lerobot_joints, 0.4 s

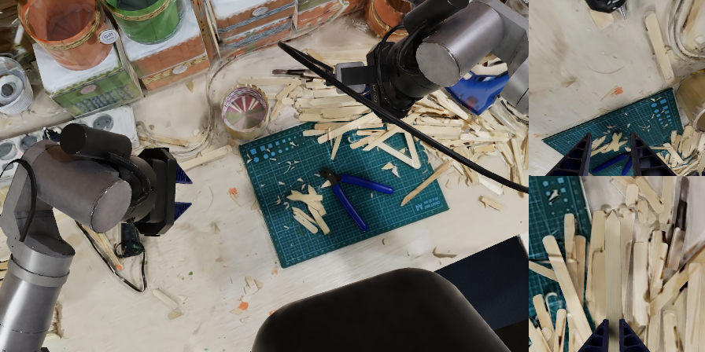R joints -47 -56 44 -81 -81 64 -145, 439 -227 65, 15 38 -91, 98 -20 7, 10. L joints -38 36 -23 -104 62 94 -24, 358 91 120, 3 -34 -94, 93 -33 15, 31. Camera 152 31 1119, 19 -6 -98, -30 -95 0
{"right_j1.pos": -46.9, "right_j2.pos": -56.2, "right_j3.pos": 44.1, "right_j4.pos": -80.8, "right_j5.pos": -80.6, "right_j6.pos": 63.9, "right_j7.pos": -145.1, "right_grip.pos": 10, "left_j1.pos": -37.7, "left_j2.pos": 36.2, "left_j3.pos": -23.4, "left_j4.pos": -103.9, "left_j5.pos": 61.8, "left_j6.pos": 94.3, "left_j7.pos": -24.2, "left_grip.pos": 30}

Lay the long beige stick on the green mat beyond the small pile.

{"right_j1.pos": -48.3, "right_j2.pos": -54.2, "right_j3.pos": 46.1, "right_j4.pos": -87.4, "right_j5.pos": -80.6, "right_j6.pos": 66.8, "right_j7.pos": -143.7, "right_grip.pos": 0, "left_j1.pos": -38.1, "left_j2.pos": 35.4, "left_j3.pos": -25.2, "left_j4.pos": -102.4, "left_j5.pos": 63.3, "left_j6.pos": 89.6, "left_j7.pos": -34.2, "left_grip.pos": 29}
